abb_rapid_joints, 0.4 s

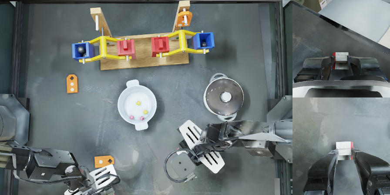R joints 2 0 43 34 28 -62, -73 -116 50, -28 35 -89, 79 62 -1, 23. L joints -17 8 40 111 -28 -79, -202 116 51, -55 -33 -77, -51 86 0, 23. Camera -2 -9 857, 12 1 -99, 1 -100 -1
T_ROB_R: MoveAbsJ [2.1,0.5,42.9,33.9,27.7,-62.5], vmax, fine, tool0;
T_ROB_R: g_MoveTo 22.9;
T_ROB_L: MoveAbsJ [-16.8,7.7,40.2,111.4,-28.1,-79.0], vmax, fine, tool0;
T_ROB_L: g_MoveTo 22.9;

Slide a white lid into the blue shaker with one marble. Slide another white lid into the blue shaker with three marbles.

T_ROB_R: MoveAbsJ [2.5,-0.9,36.9,19.5,31.9,-42.2], vmax, fine, tool0;
T_ROB_R: g_MoveTo 0.0;
T_ROB_L: MoveAbsJ [-11.3,-0.1,44.5,117.3,-24.7,-90.1], vmax, fine, tool0;
T_ROB_L: g_MoveTo 0.0;
